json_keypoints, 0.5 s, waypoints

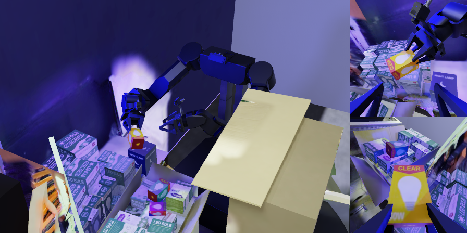R 726 -109 352, 64 65 -42, 76 -60 25, 37. L 657 -2 402, 50 -82 -27, -86 -44 -25, 74. Base. Camera 1801 865 1427, -67 -48 -56, -58 82 0
{"right": {"points": [649.5, -186.4, 401.9, 704.1, -91.8, 344.7, 747.9, -125.9, 358.8]}, "left": {"points": [597.3, 97.2, 434.8, 616.2, -22.4, 390.7, 697.6, 18.9, 414.0]}, "base": [0.0, 0.0, 0.000]}

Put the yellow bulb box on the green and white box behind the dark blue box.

{"right": {"points": [659.1, -196.2, 356.4, 747.5, -132.1, 300.3, 768.7, -179.1, 304.0]}, "left": {"points": [528.1, 49.5, 400.9, 597.0, -51.1, 358.5, 650.4, 27.5, 365.9]}, "base": [-0.2, 0.0, 0.000]}
